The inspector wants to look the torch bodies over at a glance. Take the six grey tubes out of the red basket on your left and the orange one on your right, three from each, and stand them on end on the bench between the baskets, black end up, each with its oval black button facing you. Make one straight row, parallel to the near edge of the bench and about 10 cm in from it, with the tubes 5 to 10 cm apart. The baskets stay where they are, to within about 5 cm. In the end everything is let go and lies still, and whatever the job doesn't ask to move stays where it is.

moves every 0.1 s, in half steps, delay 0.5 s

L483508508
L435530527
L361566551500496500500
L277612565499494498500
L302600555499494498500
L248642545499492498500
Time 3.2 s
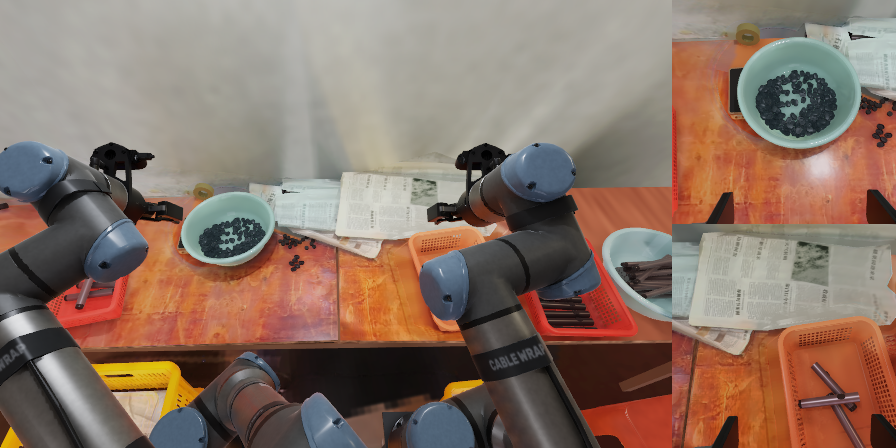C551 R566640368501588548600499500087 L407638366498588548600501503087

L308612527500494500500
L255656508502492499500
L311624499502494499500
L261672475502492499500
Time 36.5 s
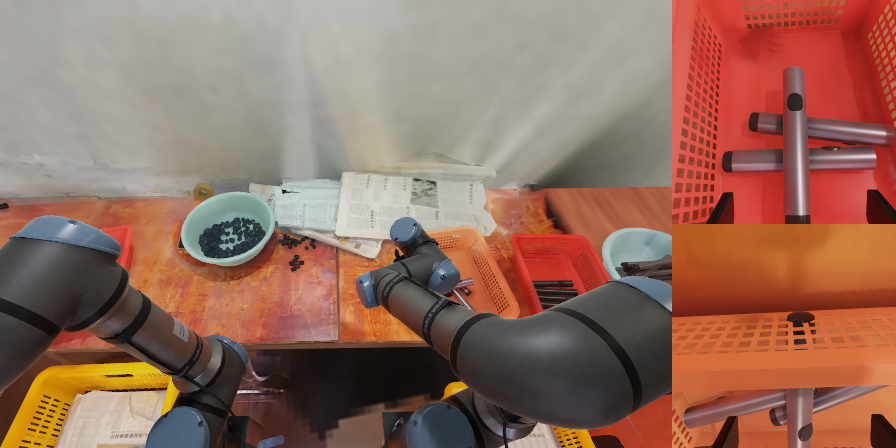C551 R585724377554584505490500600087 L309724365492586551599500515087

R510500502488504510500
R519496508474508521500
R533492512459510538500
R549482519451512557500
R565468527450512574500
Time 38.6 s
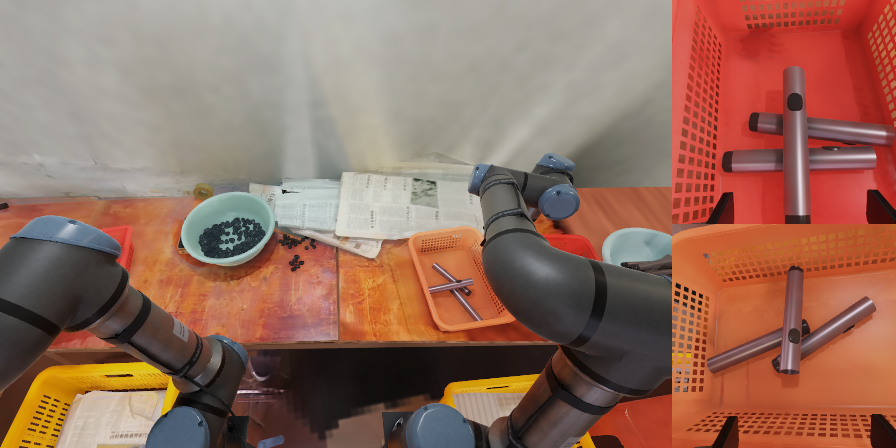C551 R612707387474594476488521597087 L309724365492586551599500515087

R447540486492494468500
R421558476491490448500
R402570468496488428500
R395576462505486414500
R395574459518486405500
R402564461534486403500
R414550464547486408500
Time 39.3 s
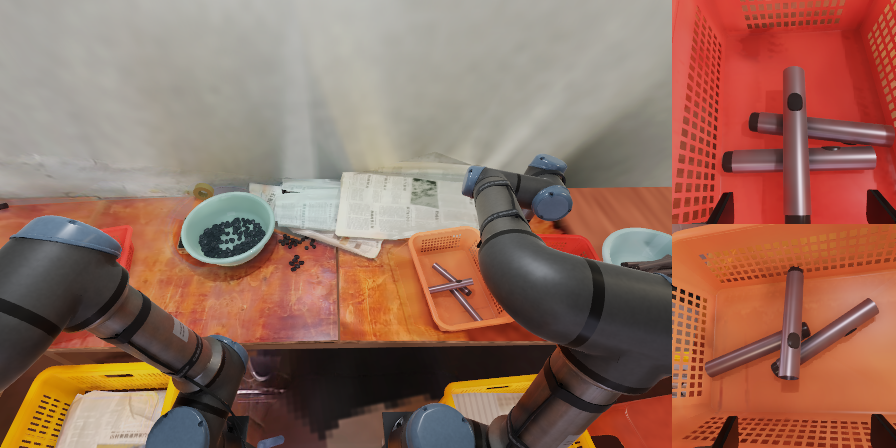C551 R608710386481595474489524596087 L309724365492586551599500515087

R428534471554486420500
R444520478554486436500
R460508486545488454500
R477502493533492471500
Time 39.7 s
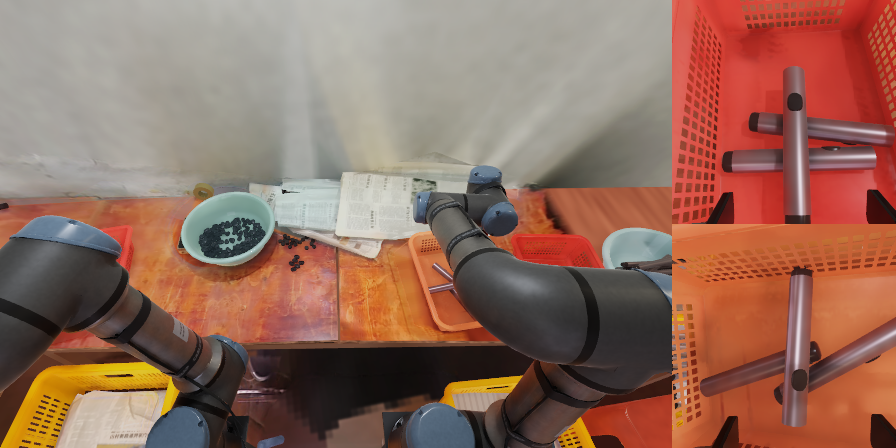C551 R595720381517595475492526596087 L309724365492586551599500515087

R489500496520496484500
R496498498511498491500
R499498498506498495500
hold
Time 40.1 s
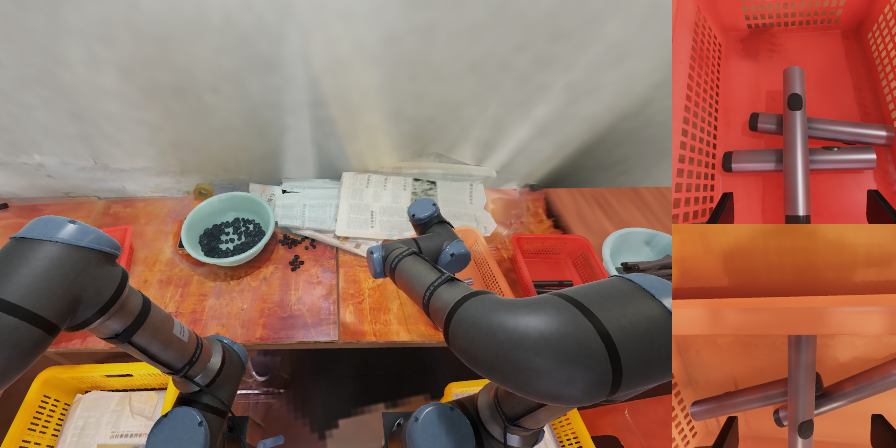C551 R586724378548588497492508599087 L309724365492586551599500515087

hold
hold
hold
hold
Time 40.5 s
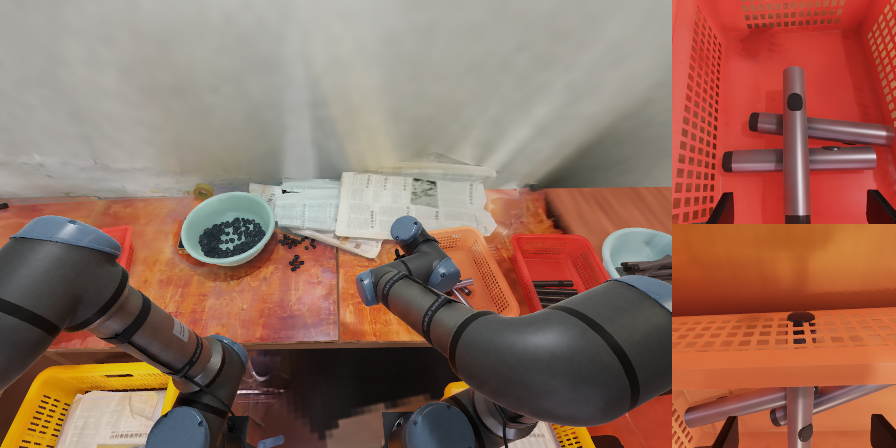C551 R585724377554584504491501600087 L309724365492586551599500515087

hold
hold
R501500502495502504500
R510500502486504511500
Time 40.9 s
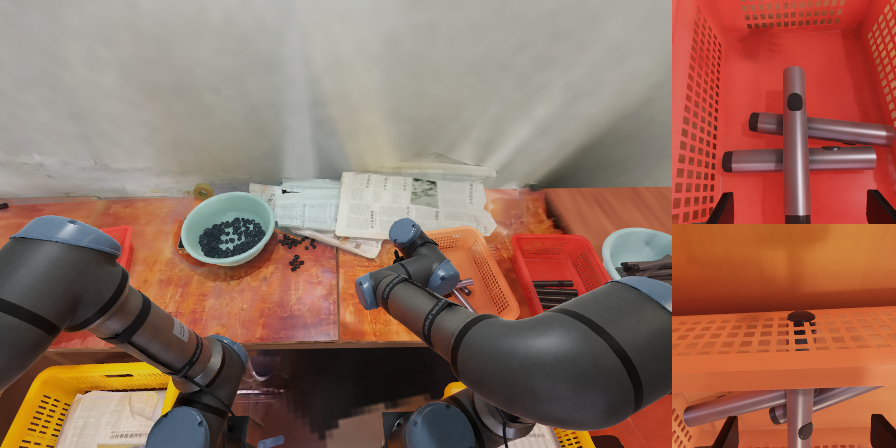C551 R585724377554584506490499599087 L309724365492586551599500515087

R519498508473508524500
R533492512460510540500
R549482519451512557500
R567468526450512574500
R583452533455512588500
R598436539467514596500
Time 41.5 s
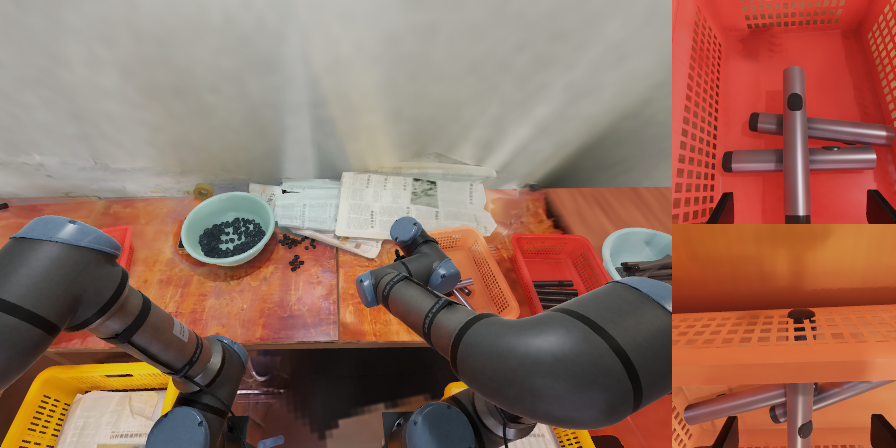C551 R586724378552585502491503600087 L309724365492586551599500515087

R611424542481514598500
R615418541495514592500
R610422534505514579500
R588436526508512558500
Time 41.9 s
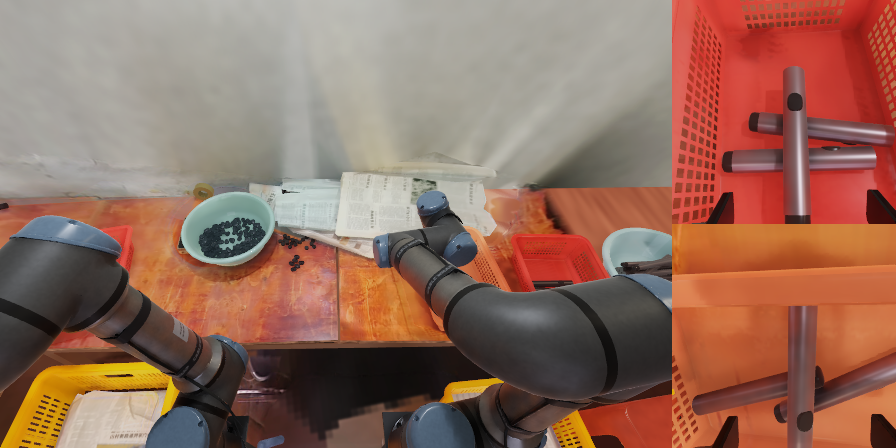C551 R592722380530594481493522597087 L309724365492586551599500515087

R559456516507508538500
R536474509505504522500
R517488505503502510500
R507496502
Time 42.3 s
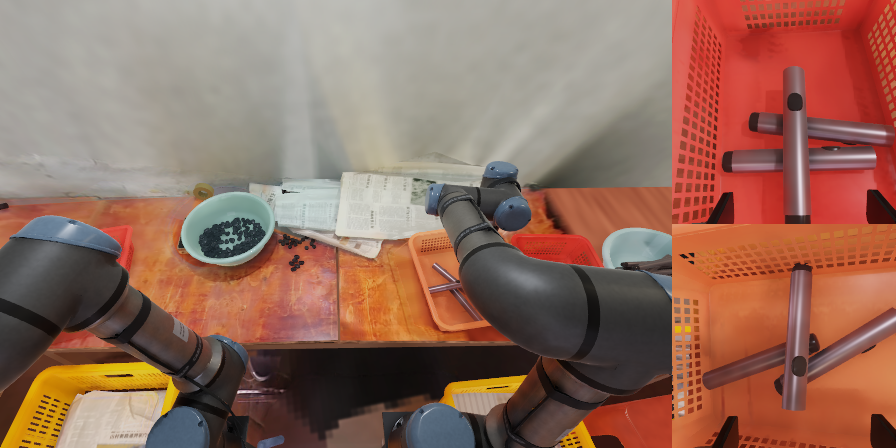C551 R605713385490596473489526596087 L309724365492586551599500515087

hold
hold
hold
hold
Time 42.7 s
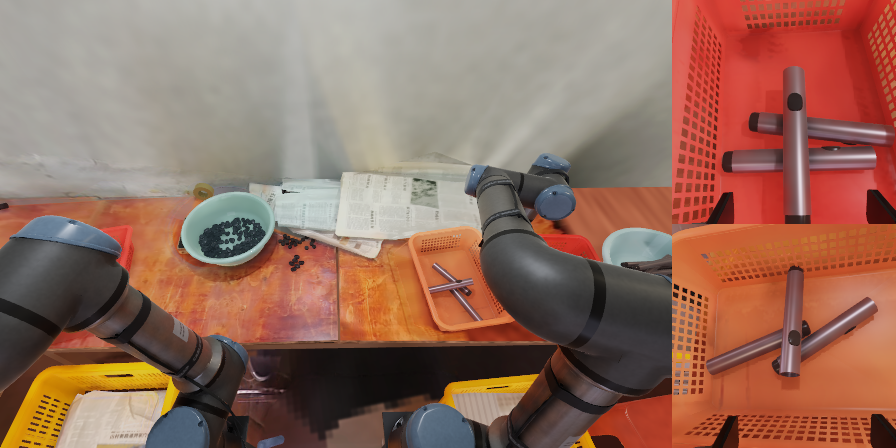C551 R612707387474594476488521597087 L309724365492586551599500515087

hold
R492506499499500496500
R474520493496496485500
R447538486492494468500
R423556475491490448500
R402570468496488428500
R395576462505486414500
R395572459518486405500
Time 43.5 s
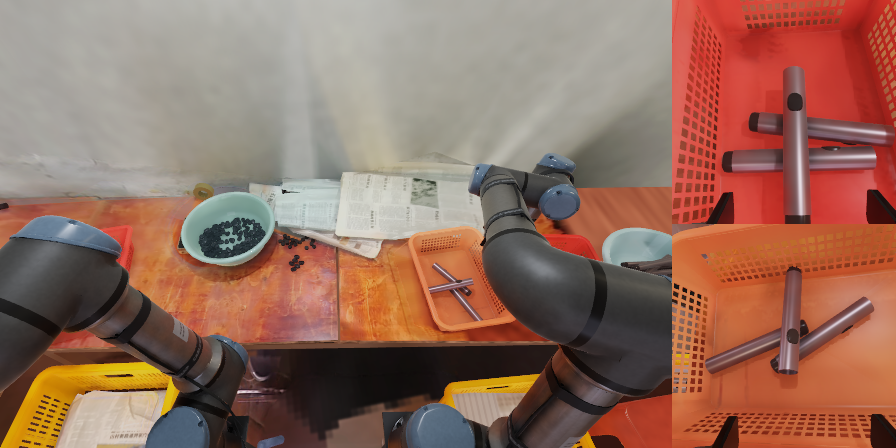C551 R612708387474594476488521597087 L309724365492586551599500515087

R402562461533486404500
R414548464546486411500
R428534471554486420500
R444520478554488436500
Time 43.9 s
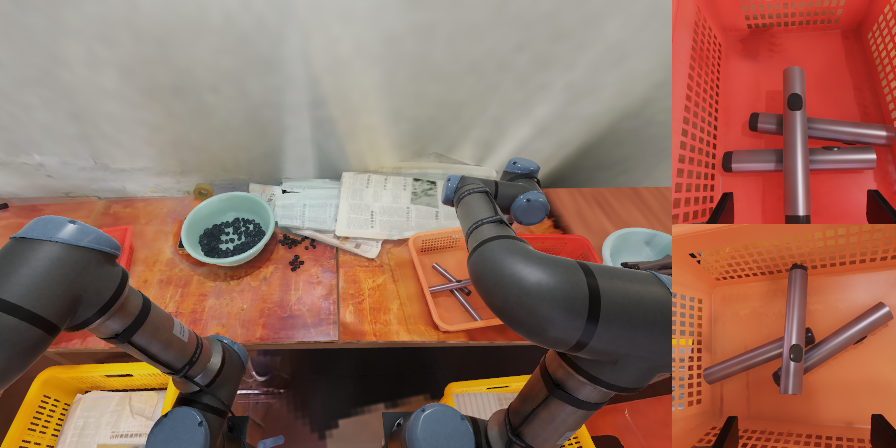C551 R602715384497596472490527596087 L309724365492586551599500515087

R462510485546490455500
R477502490531492472500
R489500496519496485500
R496498498509498492500
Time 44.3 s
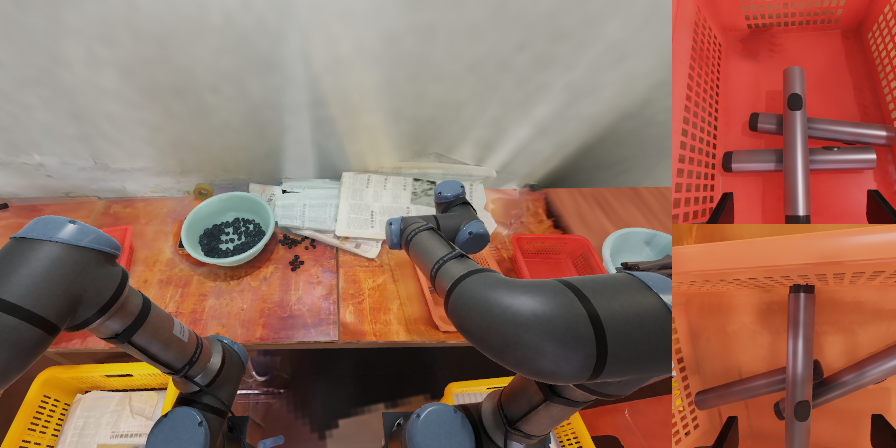C551 R591722380532593483493520598087 L309724365492586551599500515087

R499498498505498496500
hold
hold
hold
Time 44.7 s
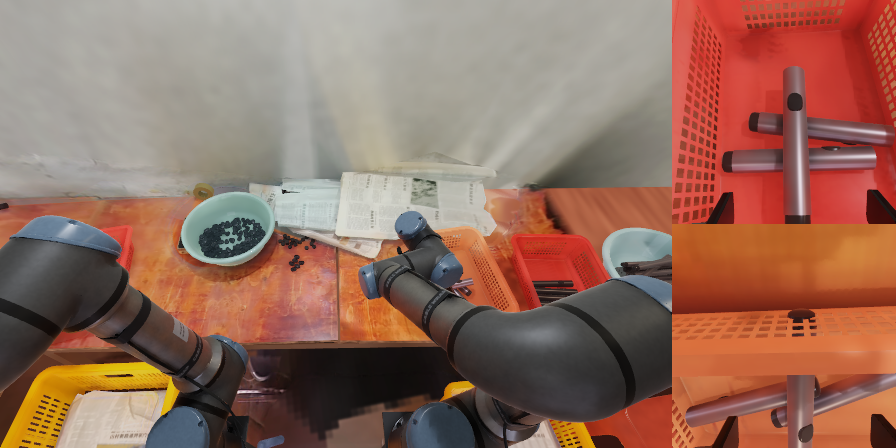C551 R585724378551586502491503600087 L309724365492586551599500515087

hold
hold
hold
R504500502497502503500
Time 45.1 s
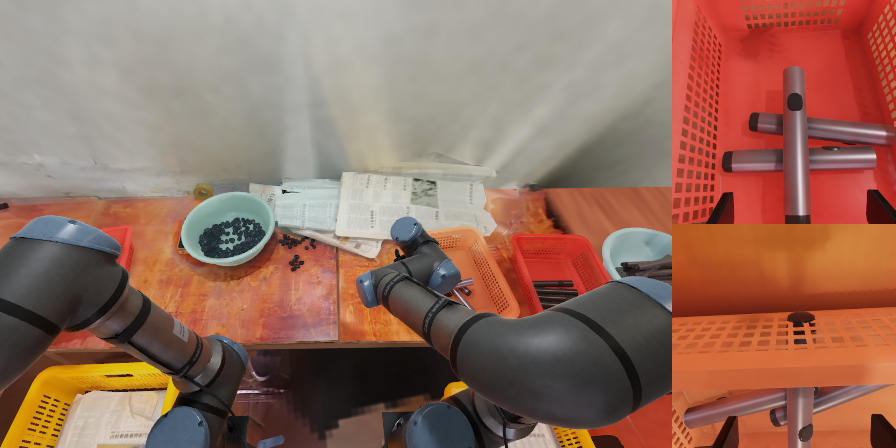C551 R585724377553584505490500600087 L309724365492586551599500515087

R511500504486504511500
R520496509472506523500
R533492512460510540500
R549482519453512556500
R565468527451512573500
R582452534457514586500
R598436539467514596500
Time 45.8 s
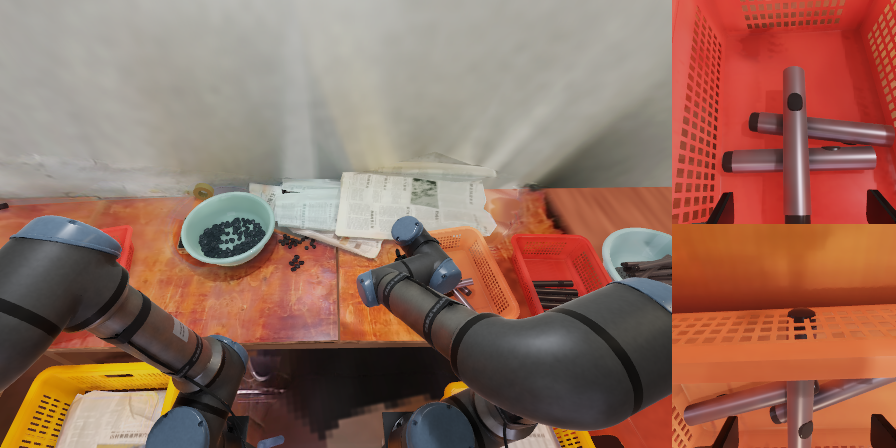C551 R586724378552586502491503600087 L309724365492586551599500515087

R611424542481514598500
R614418539495514592500
R607422534503514580500
R587436528508512561500
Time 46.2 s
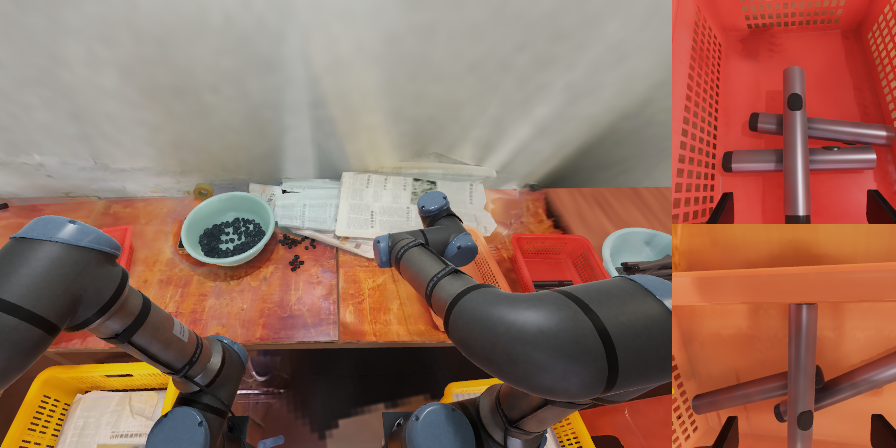C551 R592722380530594482493521597087 L309724365492586551599500515087

R561456518506508539500
R536474512505506522500
R518486506503502510500
R508494504502502506500
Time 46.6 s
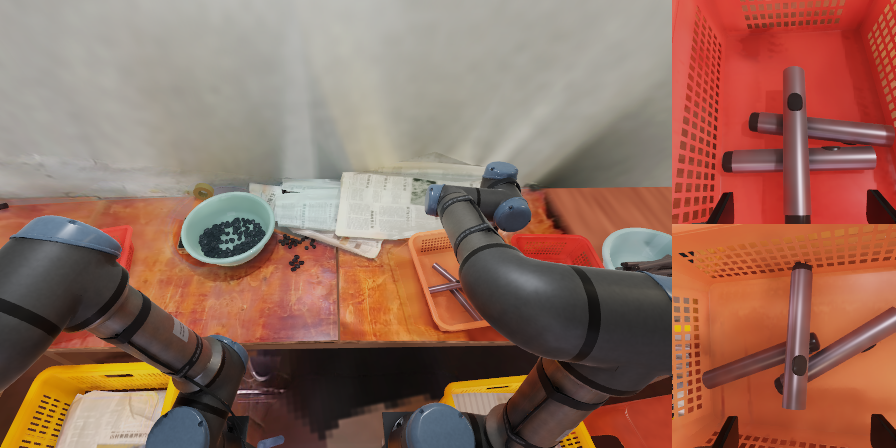C551 R605713384490596473489526596087 L309724365492586551599500515087

R503498503
hold
hold
hold
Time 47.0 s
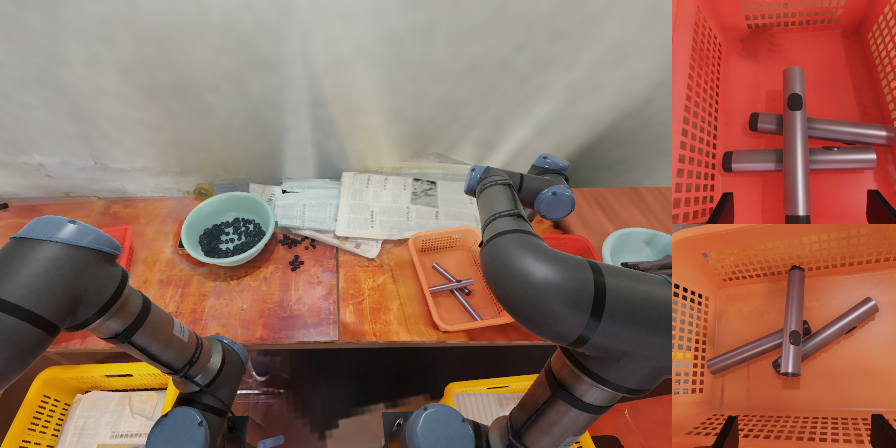C551 R612708386475594476488522597087 L309724365492586551599500515087

hold
hold
hold
R493506498499498496500
